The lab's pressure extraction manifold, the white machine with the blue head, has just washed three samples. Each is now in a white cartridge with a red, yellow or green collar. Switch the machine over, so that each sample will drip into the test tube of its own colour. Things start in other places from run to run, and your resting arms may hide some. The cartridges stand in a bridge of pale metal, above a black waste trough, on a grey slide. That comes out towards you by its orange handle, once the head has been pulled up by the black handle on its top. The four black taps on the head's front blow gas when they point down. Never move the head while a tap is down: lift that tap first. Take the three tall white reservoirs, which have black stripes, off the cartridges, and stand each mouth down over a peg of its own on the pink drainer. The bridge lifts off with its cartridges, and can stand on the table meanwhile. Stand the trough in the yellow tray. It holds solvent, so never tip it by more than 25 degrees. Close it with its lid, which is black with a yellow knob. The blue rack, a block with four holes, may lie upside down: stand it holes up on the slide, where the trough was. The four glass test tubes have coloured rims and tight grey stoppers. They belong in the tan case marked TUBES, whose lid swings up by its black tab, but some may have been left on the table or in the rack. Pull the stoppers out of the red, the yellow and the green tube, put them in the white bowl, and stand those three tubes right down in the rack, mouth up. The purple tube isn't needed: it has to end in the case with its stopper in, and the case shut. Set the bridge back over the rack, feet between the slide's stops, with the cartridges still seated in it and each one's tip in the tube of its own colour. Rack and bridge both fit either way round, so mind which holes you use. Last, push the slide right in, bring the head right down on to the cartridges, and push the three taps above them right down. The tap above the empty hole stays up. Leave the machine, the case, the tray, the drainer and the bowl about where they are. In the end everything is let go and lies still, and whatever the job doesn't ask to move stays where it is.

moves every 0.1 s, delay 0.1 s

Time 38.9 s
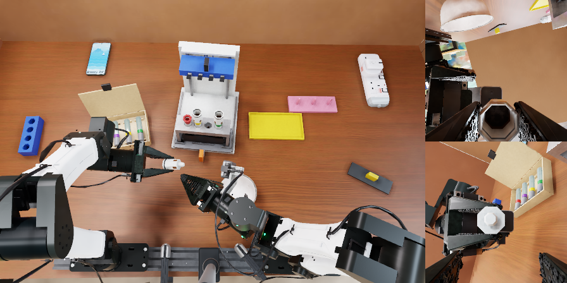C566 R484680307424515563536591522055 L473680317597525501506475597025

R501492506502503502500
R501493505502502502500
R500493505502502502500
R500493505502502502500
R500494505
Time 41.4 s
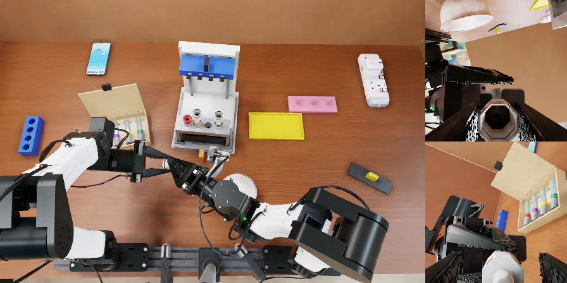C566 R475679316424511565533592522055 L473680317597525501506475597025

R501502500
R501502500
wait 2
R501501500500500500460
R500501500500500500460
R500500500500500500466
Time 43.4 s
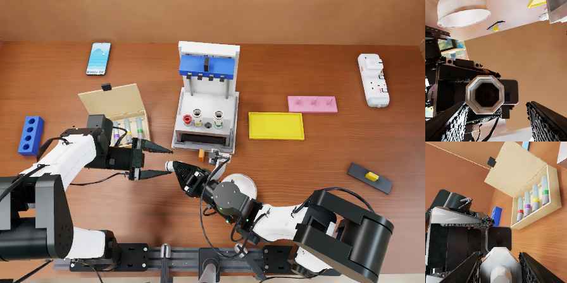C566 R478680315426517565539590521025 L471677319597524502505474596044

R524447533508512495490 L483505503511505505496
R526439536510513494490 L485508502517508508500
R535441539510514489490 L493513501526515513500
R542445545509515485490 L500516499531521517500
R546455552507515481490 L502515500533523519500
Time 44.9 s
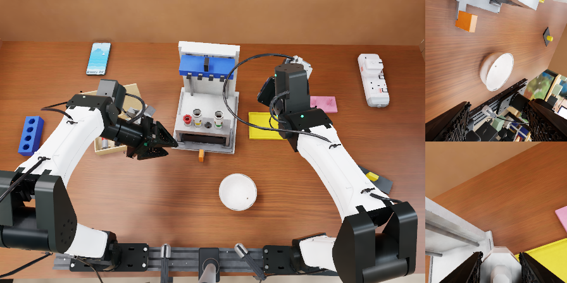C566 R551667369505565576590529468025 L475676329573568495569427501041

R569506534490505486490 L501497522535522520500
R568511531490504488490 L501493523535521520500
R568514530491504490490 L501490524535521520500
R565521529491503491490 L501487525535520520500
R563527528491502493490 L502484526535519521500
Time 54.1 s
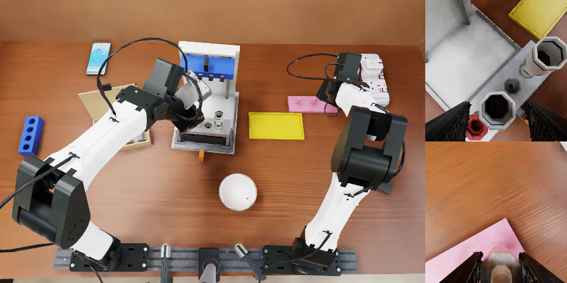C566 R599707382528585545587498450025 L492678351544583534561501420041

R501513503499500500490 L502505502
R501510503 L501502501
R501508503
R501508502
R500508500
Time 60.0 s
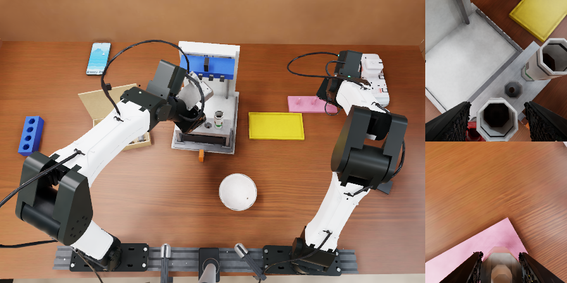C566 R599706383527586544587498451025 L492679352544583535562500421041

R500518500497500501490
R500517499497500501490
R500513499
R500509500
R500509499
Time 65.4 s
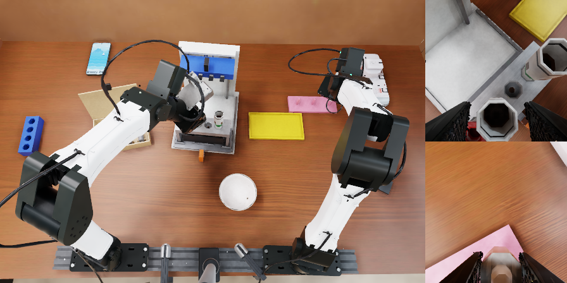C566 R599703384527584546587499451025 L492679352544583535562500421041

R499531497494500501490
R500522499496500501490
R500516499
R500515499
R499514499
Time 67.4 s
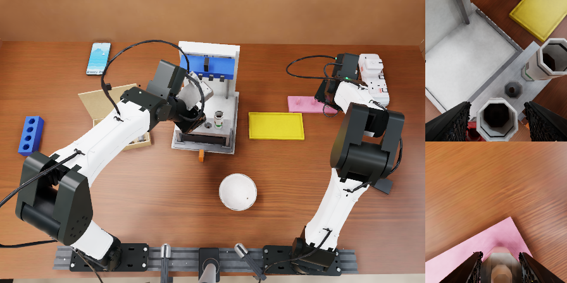C566 R599709383526587543587498451025 L492679352544583535562500421041

R500504499
R500504499
R500504499
R500503499
R500504499
R500504499
R500504499499500500516 L500500500500500500460
R499503499499500500516 L500500500500500500460
R500503498499500500513 L500500500500500500476
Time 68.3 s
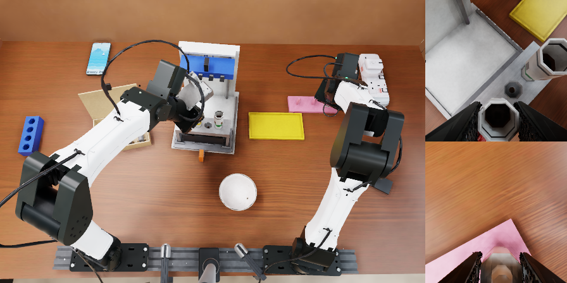C566 R599711383526587542587498451039 L492679352544583535562500421025

R500497500 L500500500500500500476
R500492501 L500500500500500500476
R500492501
R500467502505500499500 L501477501503500498490
R499443504508500498500 L501454503507500497490
R499430504509500498500 L497441503505498494490
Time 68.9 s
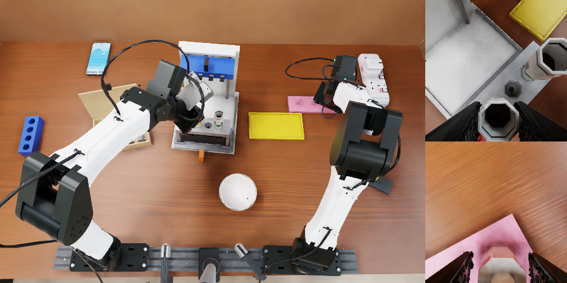C566 R598710381525589539587497451039 L492676351543584533562500421025

R499418509513500497500 L494433504504496490490
R487416511515497500516 L487449499497489484490
R474421506514495504516 L478470494489482480490
R456429496514492508508 L475480491484477476490
R444434489515490510500 L477483489482475473490
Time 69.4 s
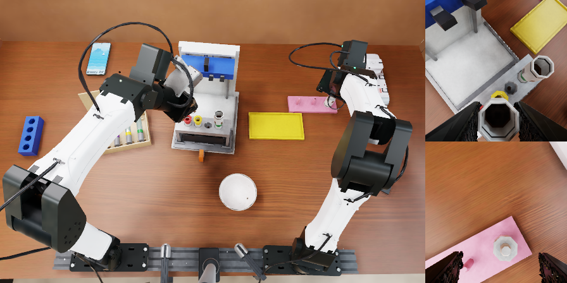C566 R593691383522585549588504453055 L486665352549580535572485432025

R434434484517488513500 L479481488481475471490
R431437483518487514500 L480478488481475469490
R427441486519486516500 L480477488481475469490
R424445485519484518500 L481477486480475469490
R421450483518482520500 L482477485479476468490
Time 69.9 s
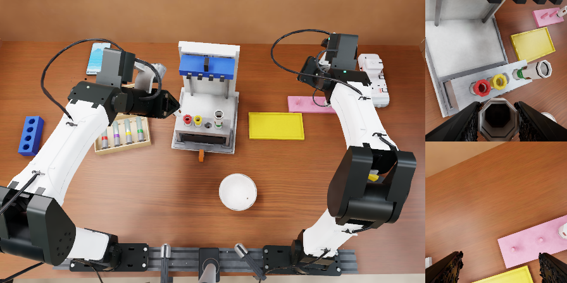C566 R567669381499572570592527473055 L474662350560572534580448470025

R420454480516481521500 L483477484479477468490
R420457475515479522500 L483476483479478467490
R421457471514477522500 L484475483479479467490
R422458464513476522500 L484475482479479467490
R423459460512474522500 L485475481479480467490
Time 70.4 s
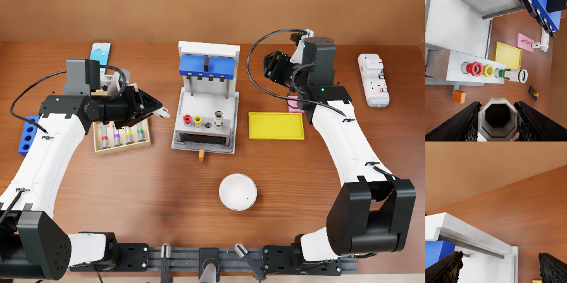C566 R532654376459546579583554511055 L463658347573558538555419518025

R425462453510473521500 L486475480479481466490
R428464448509471520500 L486474480479482465490
R431467442508470520500 L486474479479484465490
R434470438508469519500 L487475478478485464490
R435483436504467517500 L489476478480487466490
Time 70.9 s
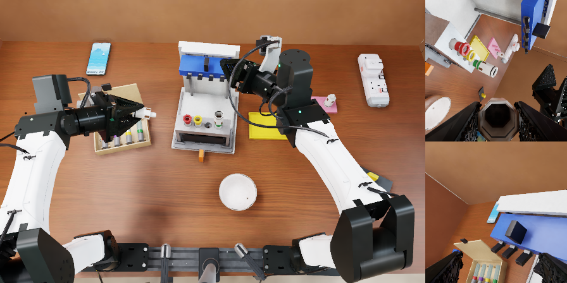C566 R504642363427521565559567545055 L454653342579542544518415549025

R436495435502466515500 L490477479481489467490
R439508436501466513500 L493481481485492472490
R442519438500467512500 L494486483487494475490
R450532445498471508500 L497494487492497481490
R457537451496475505500 L499499491496498486490
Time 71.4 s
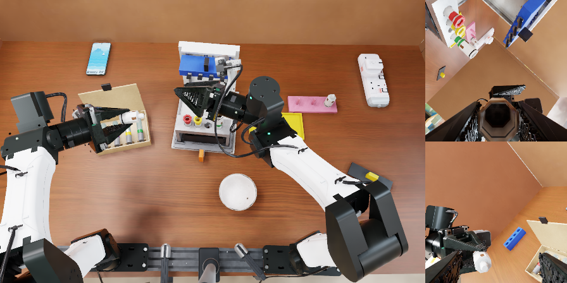C566 R475644341403497525516568572055 L449652337583527549484428567025

R466534461497481503500 L502503494497500492490
R472530468497485502500 L504505496496500496490
R479514484500493503500 L503501498
R483498497503499504500 L502500498
R492501499500502501500 L501498498
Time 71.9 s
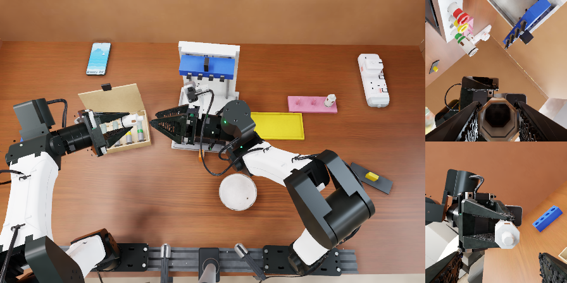C566 R464654334401494510503569573055 L449655337584525549481431569025

R498506499498502499500 L501498498
R501503498 L501498498
R501502498 L502498498
R501502498 L501498498
R501502498 L502498498
R501502498 L501498498
R501502498 L501498498
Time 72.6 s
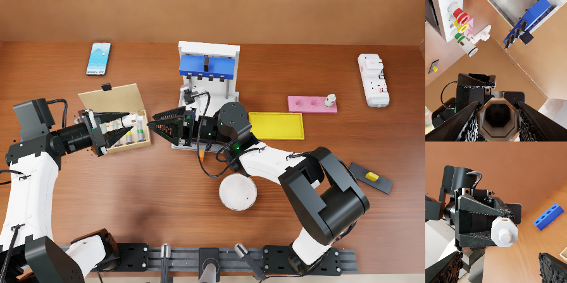C566 R463655334401494510504569572055 L449655337584525549480431569025

R501501498 L501498498
R501499499 L502498498
R501497499 L501498498
R501496499 L501498498
R501496498 L501498498
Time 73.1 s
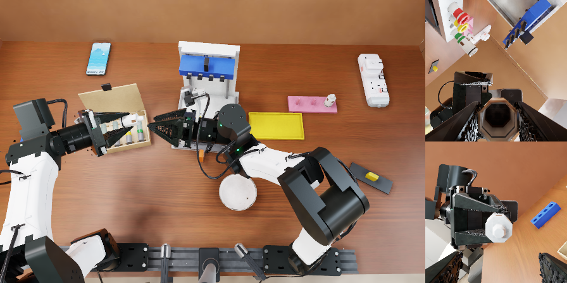C566 R463656334401495512505570571055 L449655337584525549480431569025

R501495498 L501498498
R501495498 L501498498
R501495498 L501498498
R501495498 L501498498
R501495498 L501498498
R501494498 L501498498
R501494498 L501498499
R501495499 L501498499
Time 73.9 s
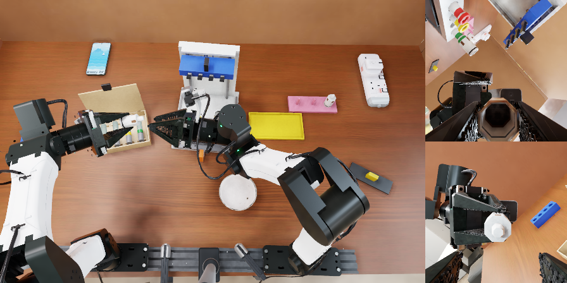C566 R463656333401495512505570571055 L449655336584525549480431570025

R500496499 L501498499
R500496499 L501498499
R500496499 L501498499
R501496499 L501498499
R501496499 L501498499
R501496499
R501496499
R501496499
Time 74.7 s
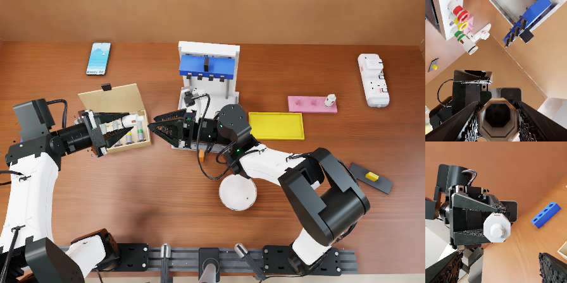C566 R463656333401495512505570571055 L450654336584525548480431570025

R500497499
hold
hold
hold
R491493503502500500500
R482487506504499500500
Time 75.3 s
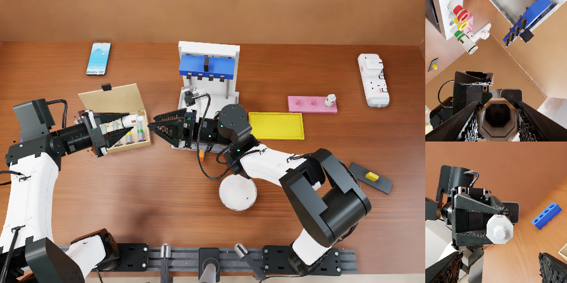C566 R463656333401496511505571570055 L450654336584525548480431570025

R476484507505499501500
R475484509506500503500
R475496510503501501500
R475504511
R478501511
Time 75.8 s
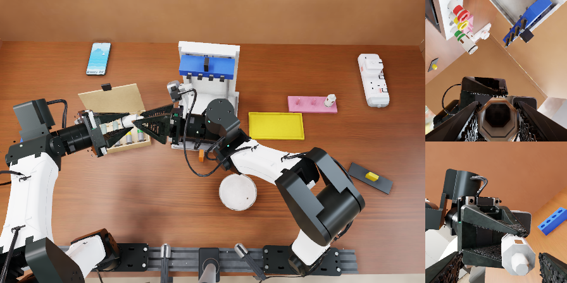C566 R455651333401495509503569572055 L450654336584525548480431570025

R480498511503502500500
R488505508501501500500
R494514505498501499500
R497515505497501499500
R497513504
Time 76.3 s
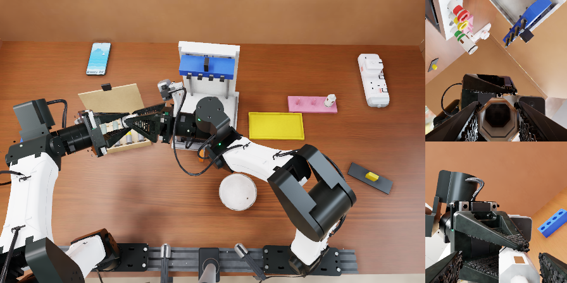C566 R451651334401494510503569573055 L450654336584525548480431570025

R497514504
R497514504
R497514504
R497514504
R497514503
R498512503
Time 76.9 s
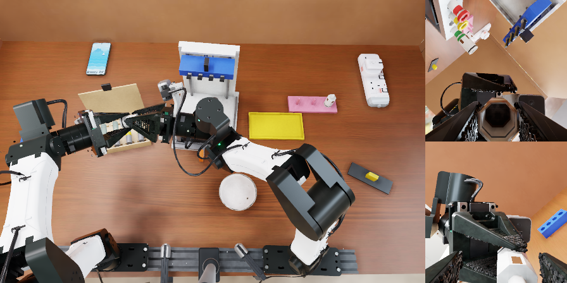C566 R451653335401495510504570571055 L450654336584525548480431570025

R499506501
R499502501
R499502501
R499502501
R499502501
R499502501
R499502501
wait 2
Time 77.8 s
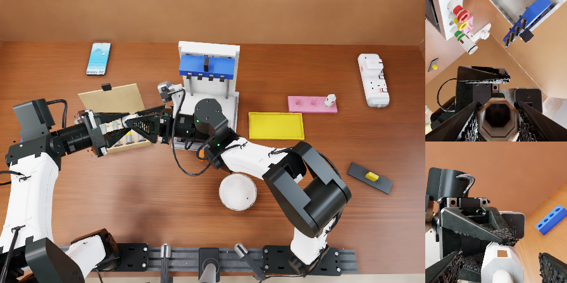C566 R451654335401496511505571571055 L450654336584525548480431570025

hold
hold
R500499500501500500460
R500499500500500500460
R500499500500500500466
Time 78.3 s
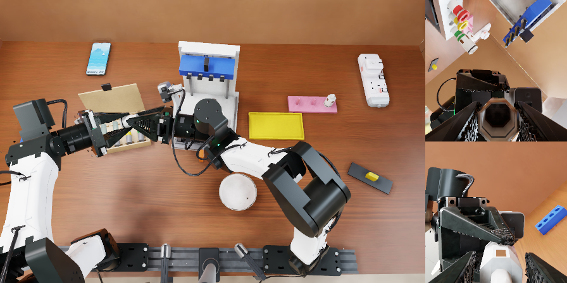C566 R451654335401496511505571571025 L450654336584525548480431570025

R500499500501500500476
R500499500501500500476
R500499500501500500476
L500500500500500500521
L500500500500500500521
L500500500500500500517
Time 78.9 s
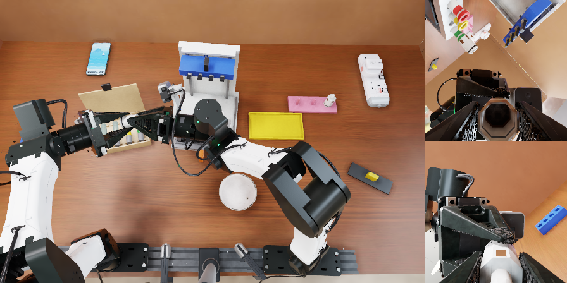C566 R451654335401496511505571571025 L450654336584525548480431570044

hold
hold
hold
R514492501502500500490 L495491499503500500500
R528484502504501500490 L490483498506501500500
R546483511502508497490 L486481497507501502500
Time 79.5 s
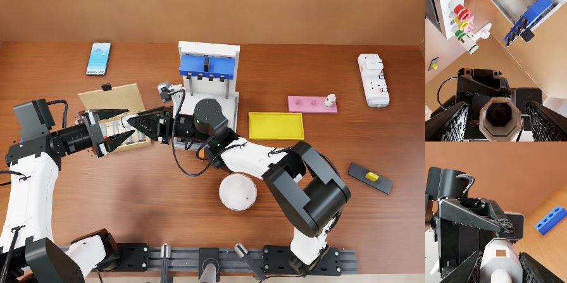C566 R454655336401498513508571570025 L449653334585524547479434572044

R560478521502515495490 L482481500510501504500
R570480523501520493490 L488493502512505511496
R575485522500522490490 L495503504513509518500
R576495524499525488490 L503507510519514526500
R576500527499526486490 L509512514522518532500
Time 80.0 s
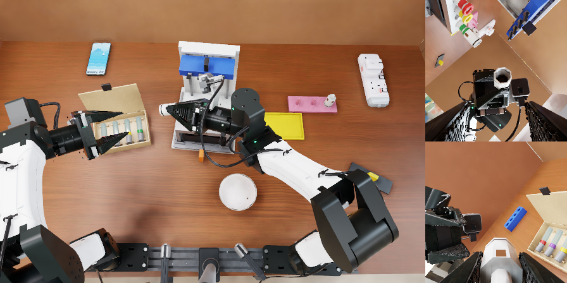C566 R480653343408513536534572560025 L448652333585529543491427567042

R573500533500528485490 L515515515522520533500
R571495539501528485490 L515517516522520533500
R569503542499528482490 L515517517522520533500
R570509544497527480490 L514516519523520532500
R572512541496526479490 L515515520524521531500
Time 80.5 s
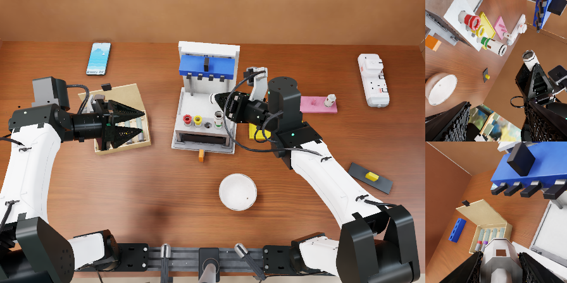C566 R510661355433541561569566531025 L459656337583549529536416540042

R574515539494525478490 L515514520524521531500
R576517535492523477490 L516512520524521530500
R578515533491522476490 L516510521525521530500
R579512532490520476490 L517509521526521529500
R580511532489519476490 L517508522526521528500
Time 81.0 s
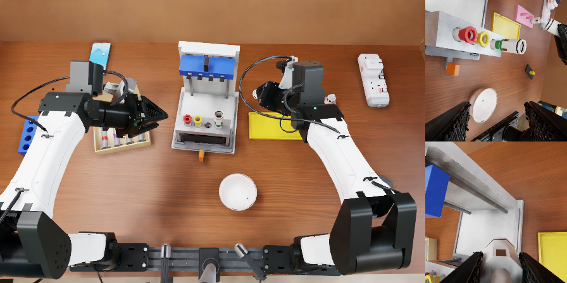C566 R540672365469570564590544495025 L472660340572566522568426498042

R579512534488517478490 L519506521526522527500
R578514535487515479490 L520505522527522527500
R575517537487513481490 L522503521528522526500
R572520538487511483490 L523501521528522526500
R564522532488509486490 L525499520528522526500
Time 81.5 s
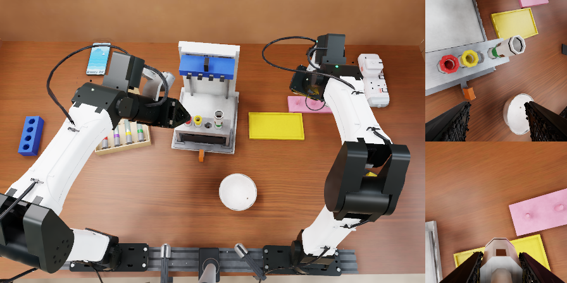C566 R572683379502589545594514468025 L487662342559577524575457450042

R558524526490507488490 L527497520528521525500
R546522518493506490490 L526497518527519523500
R537521515496504492490 L524497518525518521500
R524523503496503495490 L520506519521514518500
R516526495495502497490 L519513521517510516500
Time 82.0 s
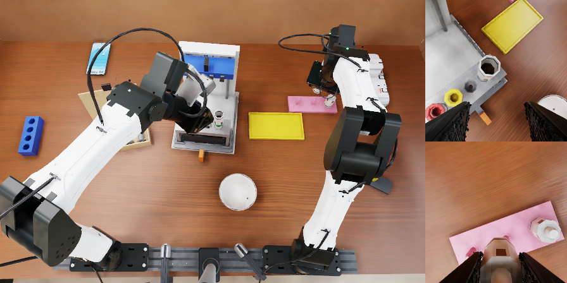C566 R585694384513593534593501463025 L500662342552580531563488424042

R505517496498502499490 L510524517509504513500
R496513495498502501490 L503530513503499510500
R496509496498502501490 L497522511501497507500
R499507497498503501490 L494518507499497506500
R499506497499503501490 L495512507500498505500
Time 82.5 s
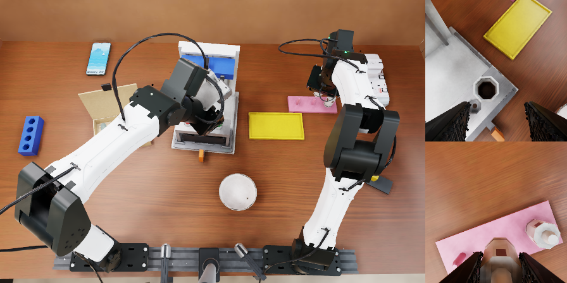C566 R586697384514593534593500463025 L504668345548581534560498420042

R500506498499503501490 L495510506500498505500
R500506497 L495510506500498505500
R500506497 L495510506500498504500
R500506497 L495510506500498504500
R500506497 L495510506500498504500
R500506497 L495510506500498504500
R500506497 L495510506500498504500
R500506497 L495510506500498504500
R500506497 L495510506500498504500
R500505498 L495510506500498504500
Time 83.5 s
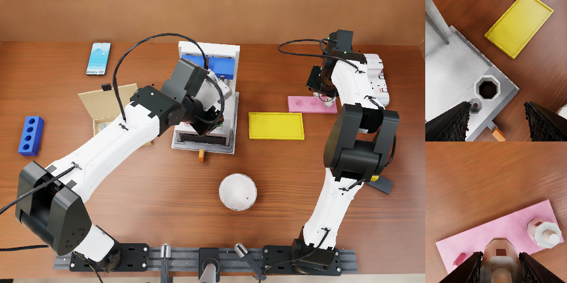C566 R586698384514593533592500462025 L504668345548581534560498420042

R500503499 L496509505500498504500
R500502499 L496506504500499503500
L497502503
L498501502
hold
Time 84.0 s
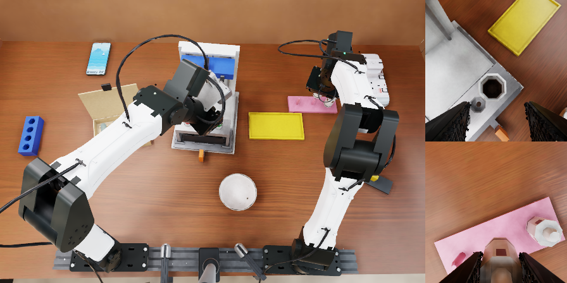C566 R586698383514593533592500461025 L503671346545582534561499421042

hold
R500507499498500500490 L502507504
R500512499497500501490 L505513508
R499517498496500501490 L508518509
R499517498496500501490 L508520507
R499516499496500501490 L508518505
R499516500497499501490 L508515504
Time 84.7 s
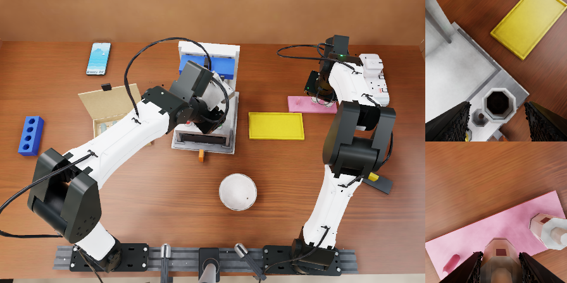C566 R586705382513595528592499460025 L506677350545582535561500421041

R500516501498499501490 L505509502
R500514502498499500490 L503505500
R500511501 L502502499
R500510501 L502501499
R500506501 L501501499
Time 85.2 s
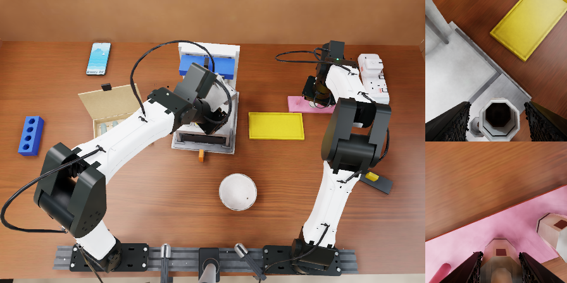C566 R586710383513596526592498461025 L507679350544583535561500421041

R500505500 L501501499
R499505498 L502501499
R499505498 L502501499
R499505498 L501501499
R499505498 L501501499
R499505498 L502501499
R499505498 L502501499
R499505498 L501501499
R499505498 L501501499
R499505498 L501501499
R499505498 L501501499
R499505498 L502501499
R499505498 L502501499
R499505498
R500505498
R500505498
R499505498498500501516 L500501499500499500460
R499505498498500501516 L500500500500499500460
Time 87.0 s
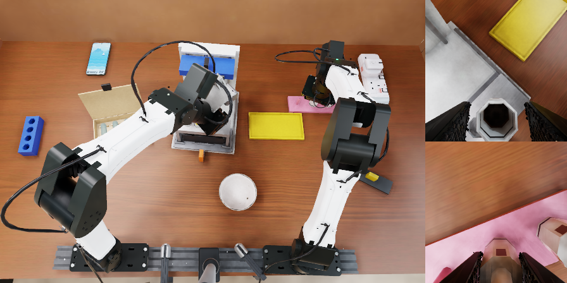C566 R586710383513596526592498461026 L507679350544583535561500421025

R499504499499500501513 L500500499500500500476
R500495501 L500500499500500500476
R500486504 L500500499500500500476
R501485505503500500500
R501457510508500500500 L500475500503500498490
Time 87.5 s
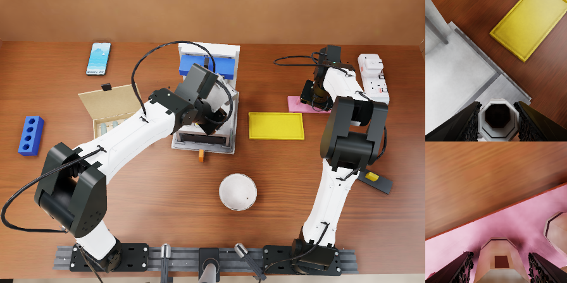C566 R586715381512597522592497461039 L507679350544583535561500421025

R501429515513500499500 L501451502506500496490
R501420514513500499500 L497439502504498493490
R501413517515500499500 L493429505503496489490
R490408517518499502516 L481445502496489484490
R479410513518497505516 L470465499489483480490
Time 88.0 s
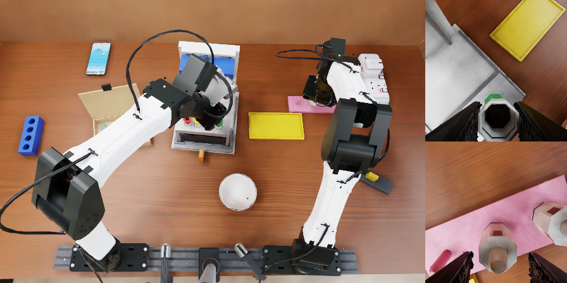C566 R585704381512596523592498461048 L505668350545582534565496424025

R463413504520496509508 L464476497484478476490
R452415499522495511500 L465480493481477474490
R443415492524494515500 L468478492480476472490
R438418490525493517500 L470474491480476470490
R433424490525491520500 L471473488480476469490
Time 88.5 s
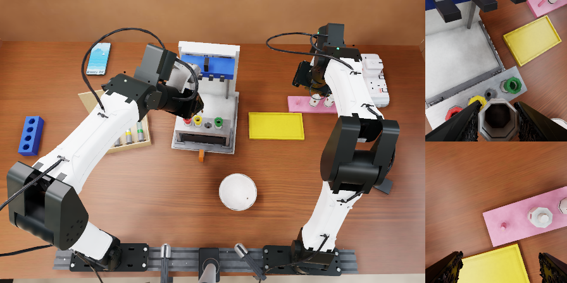C566 R567683380500591542595514471055 L489665353554578532581463454025

R429428489524490522500 L472474486480477469490
R426432487523488524500 L473473485480477469490
R426434484522486526500 L474473484480478469490
R426435478521484527500 L475472483480478468490
R427436473520482527500 L476472482481479467490
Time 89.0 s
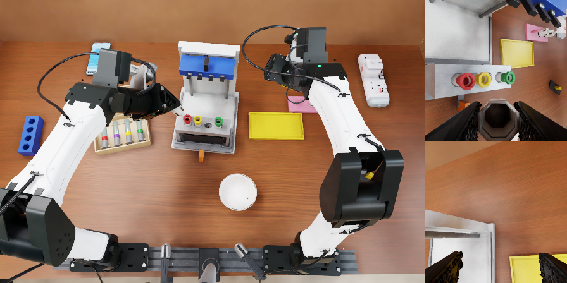C566 R535665378467568565589545498055 L473660350567566534569428503025

R428436465518480527500 L477472481481480467490
R429437460516479527500 L478472479480481467490
R433439453515477527500 L479471478480482466490
R435441448514475526500 L479471477481482465490
R439447441512473525500 L480471475481483465490
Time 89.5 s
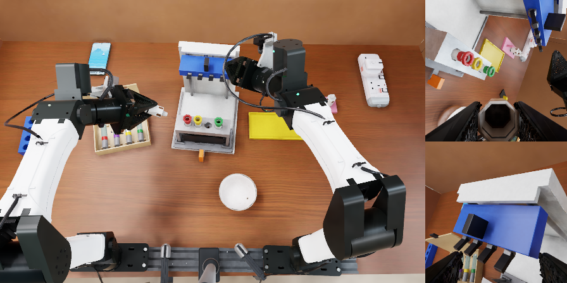C566 R509652369435541564570564530055 L461656346576551539537416539025

R441450436512471524500 L481471475481484464490
R444462433509469522500 L485471476483487466490
R446473432508468521500 L487473476484489467490
R451489437505470518500 L490478479487492471490
R456504443503472514500 L492483481490494474490
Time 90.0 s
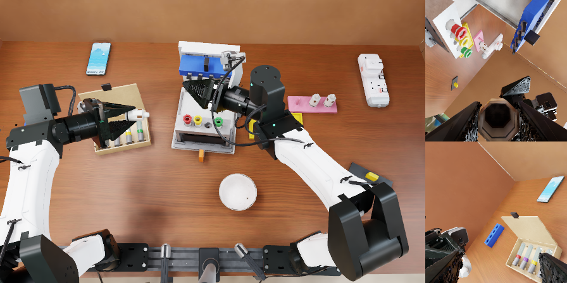C566 R482644349408508538533570564055 L451652339581533547494424564025

R463516453500476510500 L496491485495497481490
R469519458499479508500 L499496488498499486490
R475512465500484506500 L502499493499501493490
R479508472501487505500 L503501497498501497490
R483493488504494506500 L502498498
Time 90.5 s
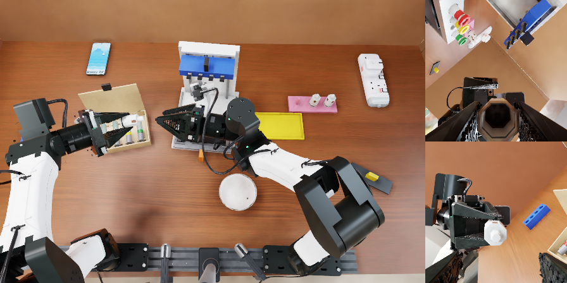C566 R466655334401498513507571570055 L449655337583526549481431569025

R485481501506499507500 L501497498
R493485502503501504500 L501497498
R499491501500501502500 L501496498
R501487501 L501496498
R502487501 L501496498
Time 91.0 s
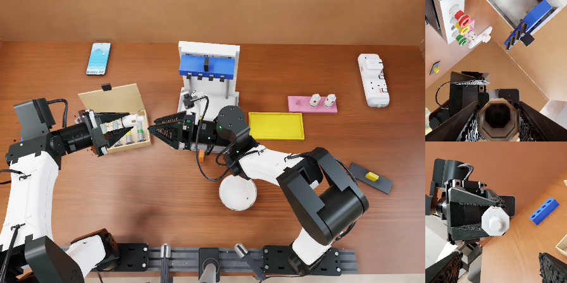C566 R463658333401497511506571570055 L449655337583526549481431570025

R502487501 L501496498
R502486501501501502500 L502496498
R502486501502501503500 L501496498
R502486501502501503500 L501496498
R502486501502501502500 L501496498
R501485501 L501496498
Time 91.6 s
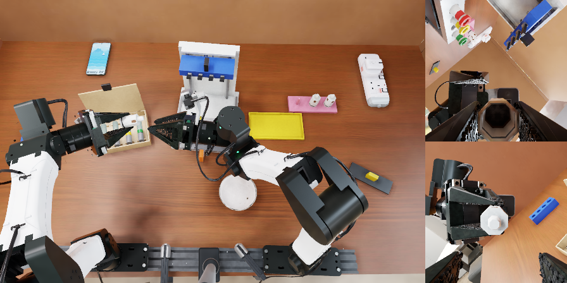C566 R463659333401497511506571570055 L449655337583526549481431570025

R501485501502501503500 L501496498
R501485501502501503500 L501496498
R501485500502501503500 L501496499
R501485500502501502500 L501496499
R502484500502501502500 L501496499
